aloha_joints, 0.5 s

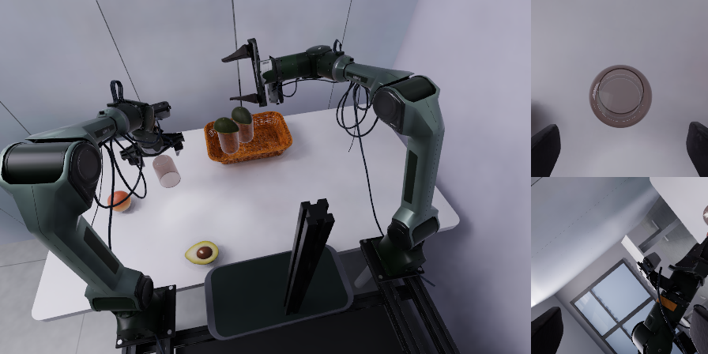R joints 17 115 -95 84 57 26, 439 19 327, 21 95 -22, -63 -4 -78, 89. L joints -10 98 -67 13 43 -32, 389 257 142, 33 6 -94, 22 -98 1, 93. Camera -202 70 727, 60 -13 -79, -22 -98 0
[-0.173, 1.715, -1.162, 0.223, 0.758, -0.565, 0.93, 0.298, 2.009, -1.657, 1.458, 0.995, 0.459, 0.89]

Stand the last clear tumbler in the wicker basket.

[-0.162, 1.747, -1.155, 0.241, 0.723, -0.574, 0.92, 0.298, 2.009, -1.657, 1.459, 0.995, 0.459, 0.89]
